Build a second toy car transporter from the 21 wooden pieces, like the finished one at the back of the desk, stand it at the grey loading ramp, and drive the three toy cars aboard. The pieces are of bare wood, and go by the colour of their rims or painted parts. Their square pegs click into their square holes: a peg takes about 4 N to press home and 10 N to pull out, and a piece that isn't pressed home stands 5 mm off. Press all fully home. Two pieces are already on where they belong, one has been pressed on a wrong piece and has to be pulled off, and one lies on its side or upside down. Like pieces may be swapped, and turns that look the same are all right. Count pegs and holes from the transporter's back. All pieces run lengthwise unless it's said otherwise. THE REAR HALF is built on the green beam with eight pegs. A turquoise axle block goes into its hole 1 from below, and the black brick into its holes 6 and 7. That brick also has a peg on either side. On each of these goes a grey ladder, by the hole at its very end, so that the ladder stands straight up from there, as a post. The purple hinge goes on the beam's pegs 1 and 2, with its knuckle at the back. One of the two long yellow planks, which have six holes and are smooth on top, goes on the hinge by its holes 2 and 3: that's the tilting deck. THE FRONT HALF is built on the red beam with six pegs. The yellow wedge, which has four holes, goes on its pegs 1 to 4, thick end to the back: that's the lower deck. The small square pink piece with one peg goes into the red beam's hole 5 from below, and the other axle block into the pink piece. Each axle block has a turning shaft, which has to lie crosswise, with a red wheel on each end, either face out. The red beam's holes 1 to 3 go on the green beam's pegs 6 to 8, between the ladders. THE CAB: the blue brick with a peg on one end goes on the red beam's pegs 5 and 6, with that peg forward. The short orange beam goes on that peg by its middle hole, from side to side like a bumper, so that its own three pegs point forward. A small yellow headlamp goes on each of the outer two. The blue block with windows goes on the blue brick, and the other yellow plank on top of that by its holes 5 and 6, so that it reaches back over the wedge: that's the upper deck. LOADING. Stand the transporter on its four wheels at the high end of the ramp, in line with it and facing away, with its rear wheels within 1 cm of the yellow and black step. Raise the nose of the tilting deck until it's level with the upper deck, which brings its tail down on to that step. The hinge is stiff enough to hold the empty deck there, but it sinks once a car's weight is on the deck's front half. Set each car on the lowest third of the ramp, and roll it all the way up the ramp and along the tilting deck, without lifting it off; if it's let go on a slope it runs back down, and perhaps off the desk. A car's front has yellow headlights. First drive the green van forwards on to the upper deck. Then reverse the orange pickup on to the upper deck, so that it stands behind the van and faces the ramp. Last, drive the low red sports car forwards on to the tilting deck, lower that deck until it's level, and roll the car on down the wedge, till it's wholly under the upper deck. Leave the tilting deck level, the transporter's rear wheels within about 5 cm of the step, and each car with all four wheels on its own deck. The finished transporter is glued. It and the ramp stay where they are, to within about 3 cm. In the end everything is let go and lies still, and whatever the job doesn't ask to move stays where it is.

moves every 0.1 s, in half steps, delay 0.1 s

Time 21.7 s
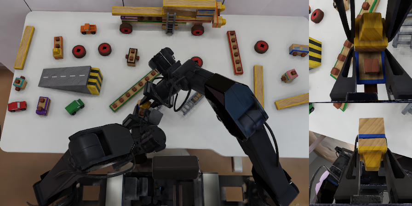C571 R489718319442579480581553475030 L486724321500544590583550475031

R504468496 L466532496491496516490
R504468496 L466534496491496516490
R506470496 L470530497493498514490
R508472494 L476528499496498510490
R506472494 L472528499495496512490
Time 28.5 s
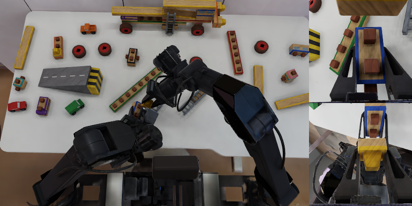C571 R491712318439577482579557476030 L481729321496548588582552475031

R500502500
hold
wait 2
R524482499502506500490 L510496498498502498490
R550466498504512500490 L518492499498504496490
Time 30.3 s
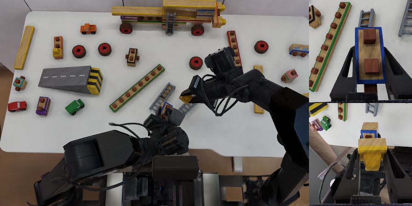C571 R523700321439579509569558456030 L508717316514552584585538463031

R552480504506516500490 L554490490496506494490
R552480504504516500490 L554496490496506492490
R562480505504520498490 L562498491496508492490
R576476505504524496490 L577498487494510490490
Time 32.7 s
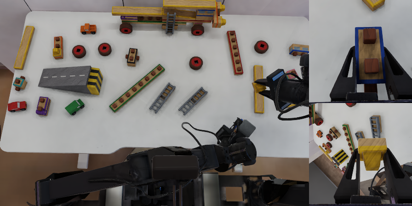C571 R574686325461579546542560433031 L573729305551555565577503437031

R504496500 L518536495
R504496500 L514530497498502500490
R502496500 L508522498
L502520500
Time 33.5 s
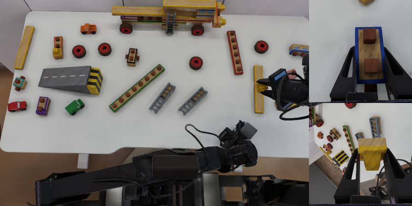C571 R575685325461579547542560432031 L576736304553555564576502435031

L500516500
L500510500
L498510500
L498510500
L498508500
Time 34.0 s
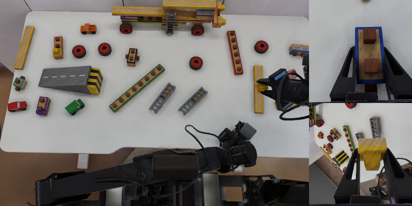C571 R575685325461579547542560432031 L576737304553555564576501435031

L498508500
L498506500
L498506502
L498506500
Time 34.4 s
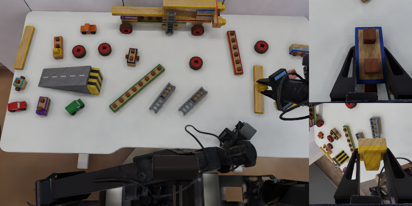C571 R575685325461579547541560432031 L577737304554555564576501436031

L498506500
L498504500
L498504500
L498504500
L498504500
L498504500
L498504500
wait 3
L500504500500500500517
L500504500500500500517
L500502500500500500515
L502490500
L502490500
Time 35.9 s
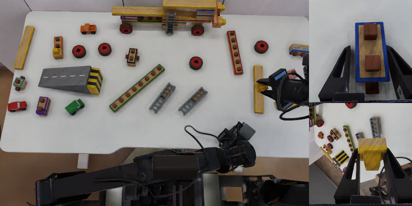C571 R575685325461579547541560432031 L576739304553556564576501436047

L502492502
L504492502
L504464500
L502436500
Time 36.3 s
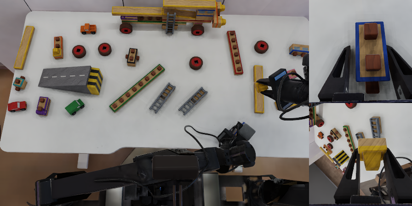C571 R575685325461579547541560432031 L576739304553556564576502435047

L491416512500496496500
L487404521500492492500
L483420523500492492500
L469436531500490496500
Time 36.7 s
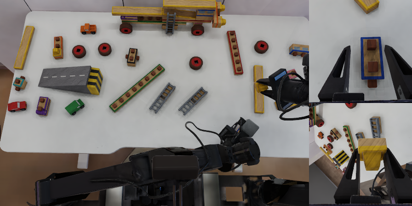C571 R575685325461579547541560432031 L574726304552556564577501437047

L456440536498486496500
L454444536498486496500
R486512509496504504490 L452440536500486496500
R471526517490508508490 L446446536500484496500
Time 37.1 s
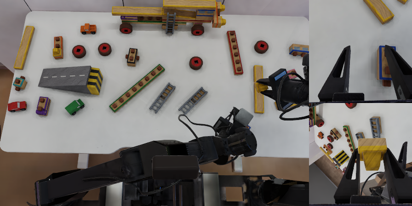C571 R575685325461579547540561431031 L566718310548557567582499443047

R465534518486506507490 L446452534500484498500
R457548520480508507490 L442454533500484498500
R451550526480510509490 L437454531498484496500
R447550524482508509490 L439458529498486496500
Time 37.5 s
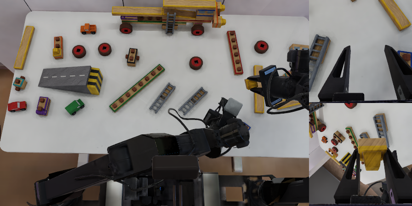C571 R568690329460581543531556423031 L556711315541558571587498451047

R449552524480508507490 L437458529500484498500
R447554526478510507490 L433462525500484498500
R449552526480510507490 L435466523500486498500
R447550526480510507490 L431466521500484498500
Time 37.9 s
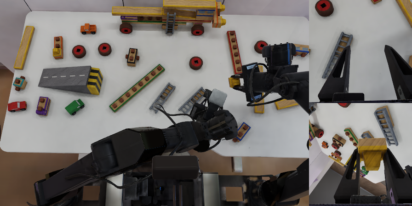C571 R558699334458583535520547414031 L544705320534559573591498459047

R447550528480512505490 L429468521500484498500
R447550528480510505490 L431470517500486498500
R447552528480510503490 L427474515500484498500
R447552528480512503490 L425476513500484498500
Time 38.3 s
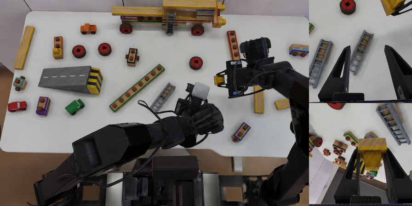C571 R549708340457586528509535407030 L530701322527560575595497468047

R447552528480512503490 L427478513500484500500
R447552526480512501490 L426480509500484500500
R447552528480514501490 L424482507500484500500
R445552526480512501490 L424484505500486500500
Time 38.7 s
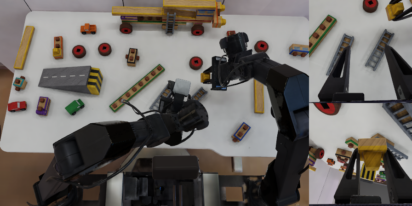C571 R539716345457588521498522403030 L517699324519561577598498478047

R447554526480512499490 L424486503500486500500
R447556528480512499490 L422490501500484500500
R447554526480512499490 L424490499500484500500
R457552520484510497490 L422492497500484500500
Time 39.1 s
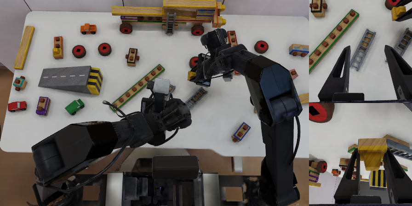C571 R529725351458590513488509401030 L502698324511562577599499487047

R467548515488506497490 L426494497500486502500
R475540511492506498490 L434496495500488502500
R482532507494504500490 L452496498500490500500
R490524502 L462496498502492500500
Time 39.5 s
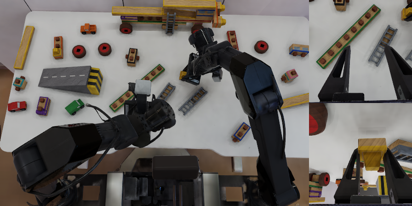C571 R523733354460591509482502402030 L489699322503564577600501495047

R496520500 L468498499502492500500
R498518498 L472498497502494500500
R498516498 L476496499502494498500
R500516496 L480494499
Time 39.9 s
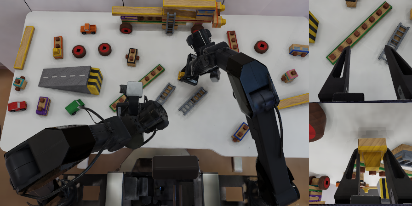C571 R523735355460591509482502402030 L483700321499564577600503499047

R500514496 L484494501502496498500
R500514496 L484494501
R498514496 L484496501502496500500
R498514496 L486494501
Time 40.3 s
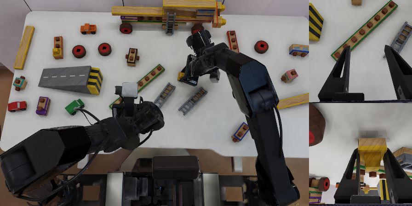C571 R523737355460591509482502402030 L480700320498565576600503501047

R500512496 L492494502
R500510496 L496494502
R498508496 L498494504
R500506496 L500492504
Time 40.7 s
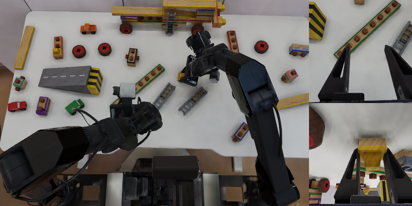C571 R523737355460591509482502402030 L479700320497565576600503501047

R500506496 L500492504
R498506496 L500492504
R498506496 L500494502
R498504498 L500496502
hold
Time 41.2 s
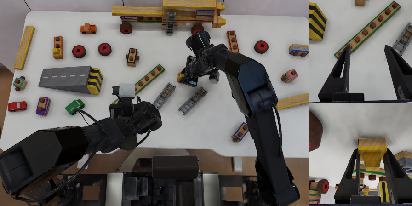C571 R522738354460591509482501402030 L479700320497564577600503502047

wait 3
R500502498498500500518 L523510517496502500500
R500502498498500500518 L544518536494504500500
R500502498500500500516 L541520532494504500500
R500476502 L541524532494504502500
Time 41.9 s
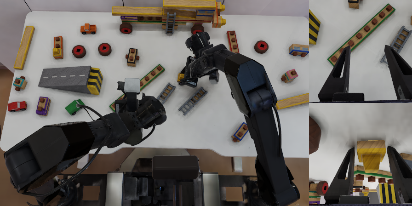C571 R522739354460591508482501402046 L483701324498565576600502501047

R500454502 L550524538494506502500
R500438504 L560530545494508502500
R500448506 L541526530494504502500
R516450497506502500500 L539524530494504502507
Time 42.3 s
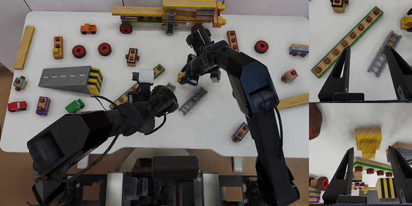C571 R523733354460592507482500402047 L492704331501567574600502497047

R535448488508502498500 L548524538494508502507
R545438482510502498500 L560530547494508500500
R536448494510504500500 L539528530496504502500
R542456490512504501500 L541526530496506502500
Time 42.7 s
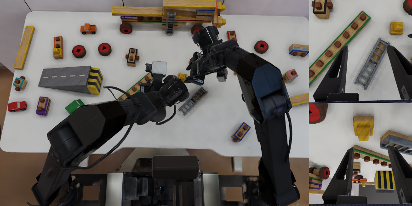C571 R527723351461591511482504402047 L502708338504570572600501493053

R553460480512502499500 L548524536494508502500
R567456473512504497500 L560528547494508500500
R549458486512504499500 L539526532494504500500
R547462484512504499500 L539526530496504500500
